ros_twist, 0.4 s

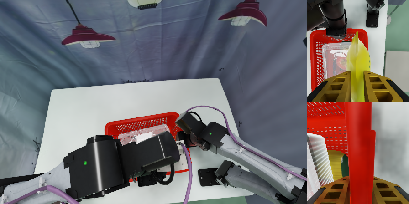R 163 -152 86, 16 21 -97, 6 -98 -20, 19. L 66 -38 321, 5 -44 -90, -100 -6 -2, 13. Camera 32 -19 803, 42 -3 -91, -9 -100 -1

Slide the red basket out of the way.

right_twist: {linear: {x: 0.101, y: 0.080, z: 0.000}, angular: {x: 0.01, y: 0.00, z: -0.03}}
right_gripper: {position: 0.000}
left_twist: {linear: {x: 0.000, y: 0.000, z: 0.000}, angular: {x: 0.00, y: 0.00, z: 0.00}}
left_gripper: {position: 0.000}
